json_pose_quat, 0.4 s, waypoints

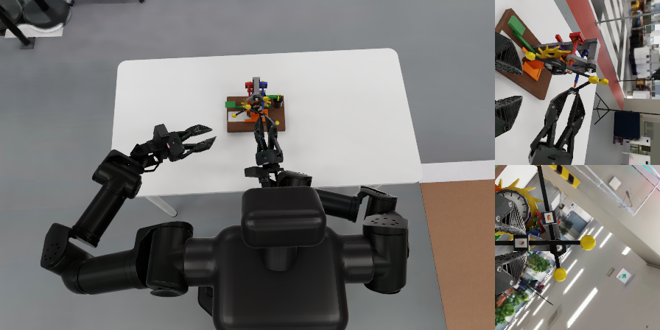R 489 0 165, 97 12 20, -3 -78 62, 20. L 424 179 184, 43 -84 -33, -89 -46 0, 27. Camera -24 57 1250, 30 0 -95, -2 -100 -1
{"right": {"position": [0.489, 0.000, 0.165], "rotation": [0.214, 0.581, 0.251, 0.744], "gripper": 0.020}, "left": {"position": [0.424, 0.179, 0.184], "rotation": [0.303, 0.697, -0.424, 0.492], "gripper": 0.027}}

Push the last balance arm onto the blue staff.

{"right": {"position": [0.494, -0.001, 0.166], "rotation": [0.216, 0.579, 0.250, 0.746], "gripper": 0.000}, "left": {"gripper": 0.028}}
